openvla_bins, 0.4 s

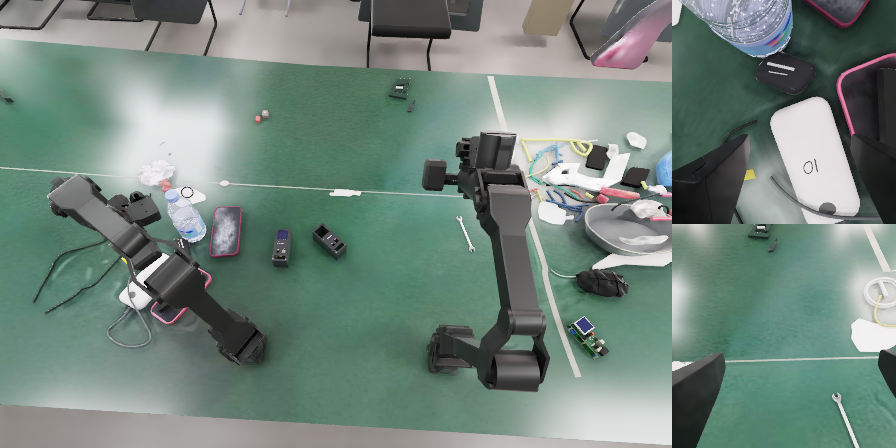R 276 -120 801, 4 -36 93, 100 6 -2, 86. L -453 40 868, 9 32 94, 62 72 -31, 58. Camera 921, 1 -49 -87

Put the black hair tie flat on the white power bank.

128 128 128 128 128 128 255 102 60 112 124 95 162 174
